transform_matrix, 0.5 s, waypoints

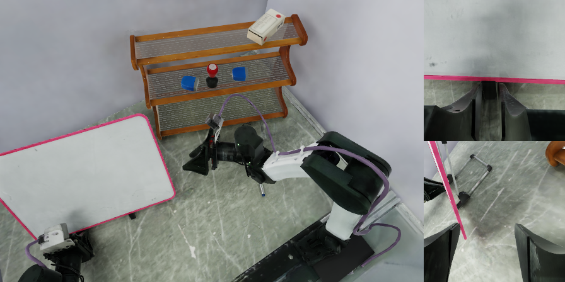R 401 -57 97, 61 78 -14, 58 -56 -59, 64. L 382 335 19, 88 -13 -45, -15 -99 0, 16. Camera 153 10 767, 36 -21 -91, -51 -86 0
right matrix: 0.536 0.581 0.613 0.401 -0.277 -0.565 0.777 -0.057 0.798 -0.586 -0.142 0.097; gripper: 0.064
left matrix: 0.444 -0.151 0.883 0.382 -0.068 -0.989 -0.134 0.335 0.893 0.000 -0.449 0.019; gripper: 0.016

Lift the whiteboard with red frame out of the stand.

right matrix: 0.534 0.693 0.484 0.387 -0.295 -0.384 0.875 -0.025 0.792 -0.610 -0.001 0.121; gripper: 0.065
left matrix: 0.446 -0.145 0.883 0.383 -0.072 -0.989 -0.126 0.335 0.892 -0.008 -0.452 0.019; gripper: 0.000
